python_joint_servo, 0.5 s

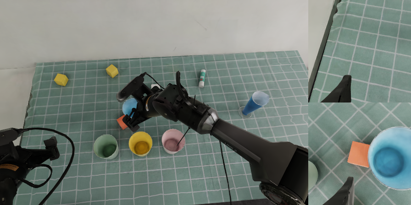R joints 46 113 -97 0 49 0, 351 68 122, 32 34 -88, 71 -70 0, 100. L joints 14 49 -39 1 43 -1, 238 356 172, 63 15 -76, 23 -97 -1, 100. Camera 95 41 694, 43 -3 -90, -7 -100 0
right.servo_j([0.806, 1.971, -1.696, 0.005, 0.859, -0.007])
right.gripper.move(0.100)
left.servo_j([0.242, 0.859, -0.685, 0.016, 0.749, -0.023])
left.gripper.move(0.100)

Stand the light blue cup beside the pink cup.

right.servo_j([0.802, 2.133, -1.739, 0.004, 0.730, -0.013])
